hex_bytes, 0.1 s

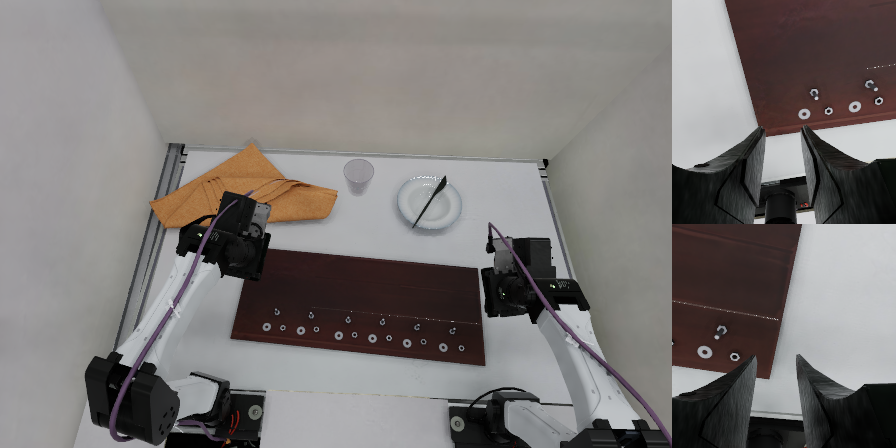R 348 871 315, -3 91 42, 99 -2 11, 31. L -186 829 377, 10 91 39, 97 -1 -23, 32. Camera 995, 0 86 51, 100 0 0

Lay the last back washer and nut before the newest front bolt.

86C8587BD7F5806810A87805800801800800800A82
